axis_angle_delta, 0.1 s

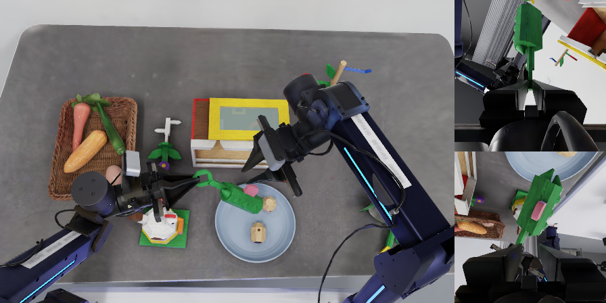R 260 -57 231, -26 66 -70, -94 -35 2, 25. L 254 52 214, 29 -96 0, 82 25 -52, 6. Camera 11 10 865, 43 -3 -90, 0 -100 4

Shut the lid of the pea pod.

right position: 0.0 0.1 0.5; rotation: 0.90 -0.44 -0.06 0.9; gripper: 2.5
left position: -1.3 -2.9 1.3; rotation: 0.32 -0.95 0.08 23.2; gripper: 0.0
